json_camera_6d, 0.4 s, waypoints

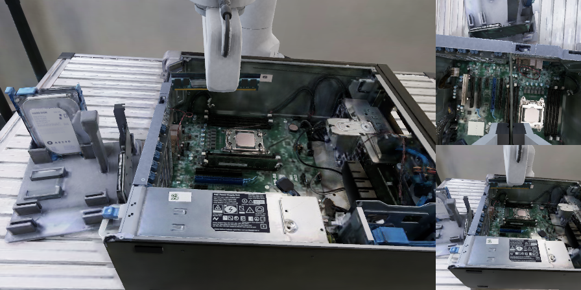R -3 -105 431, -5 69 72, -6 -72 69, 3. Camera 458, 6 -71 -70
{"arm": {"position": [-0.003, -0.105, 0.431], "rotation": [-0.997, 0.008, -0.079, -0.060, -0.723, 0.688], "gripper": 0.003}}

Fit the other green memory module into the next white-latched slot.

{"arm": {"position": [0.055, -0.092, 0.469], "rotation": [-0.998, -0.053, -0.035, 0.012, -0.700, 0.714], "gripper": 0.000}}
